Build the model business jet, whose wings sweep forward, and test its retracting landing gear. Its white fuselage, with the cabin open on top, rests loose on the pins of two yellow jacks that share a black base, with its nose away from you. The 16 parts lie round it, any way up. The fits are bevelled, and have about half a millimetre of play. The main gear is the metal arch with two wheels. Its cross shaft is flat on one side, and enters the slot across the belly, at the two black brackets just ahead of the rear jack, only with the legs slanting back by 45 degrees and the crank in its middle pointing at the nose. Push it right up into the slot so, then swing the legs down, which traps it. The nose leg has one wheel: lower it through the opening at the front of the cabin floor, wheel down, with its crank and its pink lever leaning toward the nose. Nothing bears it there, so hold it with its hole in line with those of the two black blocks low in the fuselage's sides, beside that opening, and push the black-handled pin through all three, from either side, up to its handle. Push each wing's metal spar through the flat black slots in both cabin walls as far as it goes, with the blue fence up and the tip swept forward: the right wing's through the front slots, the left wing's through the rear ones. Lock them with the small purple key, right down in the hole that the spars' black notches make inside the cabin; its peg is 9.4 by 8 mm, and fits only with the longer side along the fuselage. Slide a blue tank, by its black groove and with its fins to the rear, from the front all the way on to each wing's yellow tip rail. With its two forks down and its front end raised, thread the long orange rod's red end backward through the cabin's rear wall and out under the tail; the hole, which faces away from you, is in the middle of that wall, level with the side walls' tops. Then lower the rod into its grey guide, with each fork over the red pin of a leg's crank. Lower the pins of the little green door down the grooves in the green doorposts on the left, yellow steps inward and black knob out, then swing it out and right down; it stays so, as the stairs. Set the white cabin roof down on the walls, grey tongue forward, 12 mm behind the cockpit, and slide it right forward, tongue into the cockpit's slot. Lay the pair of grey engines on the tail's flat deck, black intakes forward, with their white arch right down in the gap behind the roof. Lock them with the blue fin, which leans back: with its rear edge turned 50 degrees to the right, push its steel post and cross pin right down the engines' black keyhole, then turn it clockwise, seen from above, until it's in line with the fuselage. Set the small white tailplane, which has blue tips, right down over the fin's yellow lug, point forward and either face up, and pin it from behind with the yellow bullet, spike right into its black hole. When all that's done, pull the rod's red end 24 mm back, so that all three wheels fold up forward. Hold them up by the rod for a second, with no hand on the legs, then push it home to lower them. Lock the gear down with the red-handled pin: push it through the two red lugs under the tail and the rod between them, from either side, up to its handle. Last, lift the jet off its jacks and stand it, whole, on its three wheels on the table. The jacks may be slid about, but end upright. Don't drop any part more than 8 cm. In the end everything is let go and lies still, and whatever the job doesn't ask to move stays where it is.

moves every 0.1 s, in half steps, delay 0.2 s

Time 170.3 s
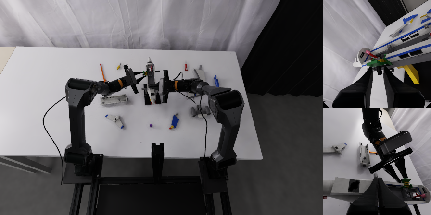C560 R491693389412540525504454589000 L478703419580517558536563431019

L490494492
L487490491
L483486490
L478480487
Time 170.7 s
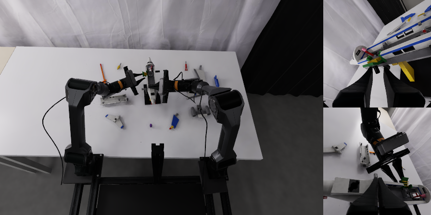C560 R491693389412540525504454589000 L477706417579519558536562430019

L476474487505502497500
L479472489505502497500
L486474491505502497500
L487476491505502497500
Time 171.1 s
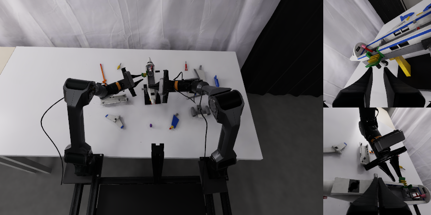C560 R491693389412540525504454589000 L474705415579519558536562430019

L487476491505504497500
L485476489505504497500
L483474490505502497500
L487476491505502497500
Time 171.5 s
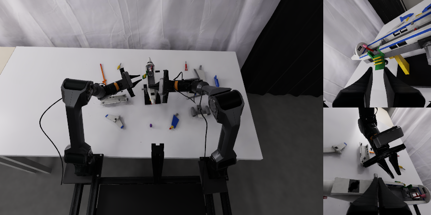C560 R491693389412540525504454589000 L472704413580519557536562430019

L490478494505502497500
L495480497505502497500
L498480499505502497500
L498480499505502497500
